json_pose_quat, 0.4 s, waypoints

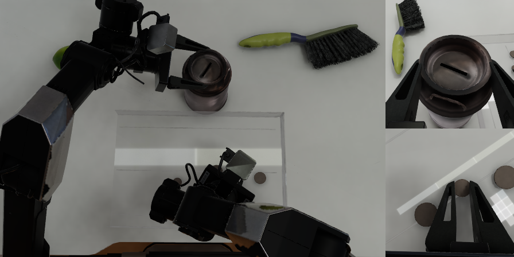R 232 -80 15, 59 -41 -70, -57 -82 0, 17. L 406 -7 151, -10 -96 -26, -99 10 0, 67. Camera 103 1 876, 25 1 -97, 0 -100 -1
{"right": {"position": [0.232, -0.080, 0.015], "rotation": [0.116, 0.879, -0.277, 0.370], "gripper": 0.017}, "left": {"position": [0.406, -0.007, 0.151], "rotation": [0.452, 0.532, -0.589, 0.407], "gripper": 0.067}}

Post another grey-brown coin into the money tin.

{"right": {"position": [0.235, -0.078, 0.034], "rotation": [0.101, 0.879, -0.306, 0.351], "gripper": 0.003}, "left": {"position": [0.406, -0.007, 0.152], "rotation": [0.451, 0.532, -0.590, 0.407], "gripper": 0.060}}
